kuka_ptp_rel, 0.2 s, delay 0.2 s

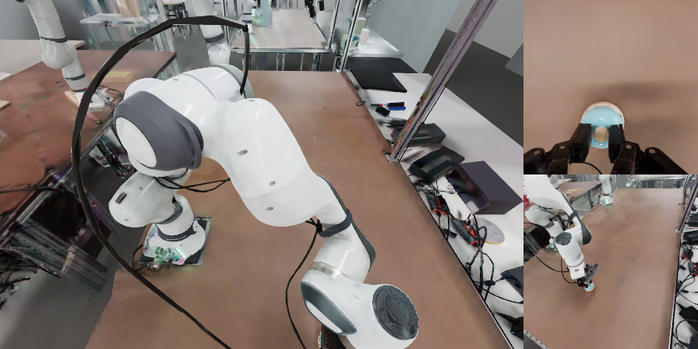R joints -19 23 -12 -122 8 145 -32, 488 -294 45, 0 0 -100, -7 -100 0, 20. Camera 294 -375 776, -2 69 -72, 100 3 0

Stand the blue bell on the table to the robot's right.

PTP_REL {A1 -0.01, A2 -0.29, A3 -0.07, A4 0.05, A5 -0.09, A6 -0.41, A7 0.02}
GRIP(30.6)
